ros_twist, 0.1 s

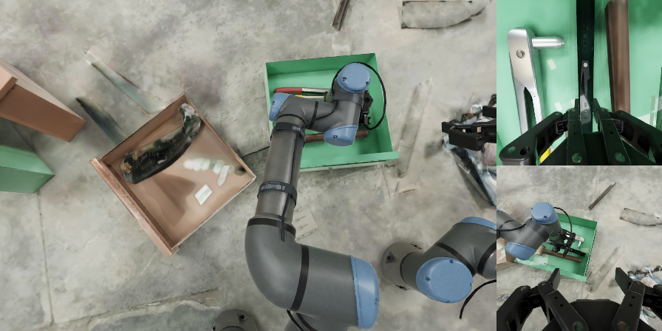R 372 -363 433, 51 0 -86, 0 -100 1, 87. L 546 -234 38, -4 0 -100, -93 36 4, 24. Camera 360 113 1027, 13 -5 -99, -36 -93 0

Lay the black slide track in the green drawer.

right_twist: {linear: {x: 0.000, y: 0.000, z: 0.000}, angular: {x: 0.00, y: 0.00, z: 0.00}}
right_gripper: {position: 0.087}
left_twist: {linear: {x: 0.002, y: -0.001, z: -0.021}, angular: {x: 0.00, y: 0.00, z: 0.00}}
left_gripper: {position: 0.000}
